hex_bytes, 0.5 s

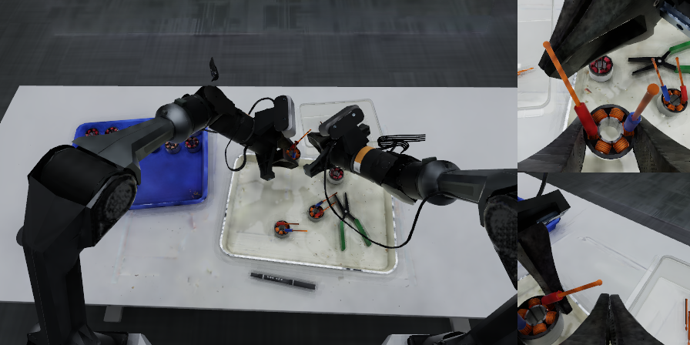R 97 587 409, -56 45 70, 78 1 62, 0. L 48 606 379, 70 72 -1, -1 -1 -100, 34. Camera 718, -3 87 49, 100 3 0

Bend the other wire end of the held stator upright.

91E68C7A8800800800FFF800800800800800800FFF
